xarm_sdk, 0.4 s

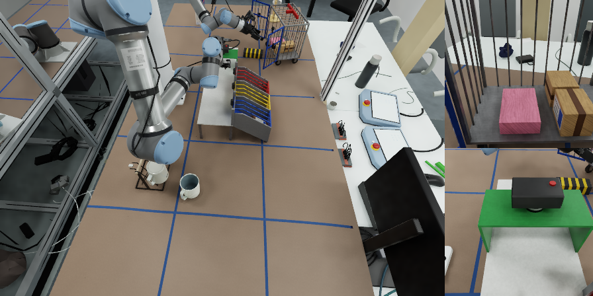R 337 -79 247, 2 64 -77, 100 -1 1, 81. L 605 452 133, 84 20 -50, 23 -97 -1, 87. Camera 436 -1135 1007, -4 57 -82, 100 7 0
right.set_servo_cartesian([337.4, -78.9, 246.7, 179.4, -39.9, 89.6])
right.set_gripper_position(787)
left.set_servo_cartesian([604.5, 452.3, 133.2, -179.4, -59.8, 12.6])
left.set_gripper_position(849)

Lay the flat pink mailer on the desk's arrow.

right.set_servo_cartesian([337.4, -78.9, 246.7, 179.5, -39.9, 89.4])
right.set_gripper_position(784)
left.set_servo_cartesian([643.1, 469.1, 104.9, -179.7, -61.8, 14.0])
left.set_gripper_position(850)
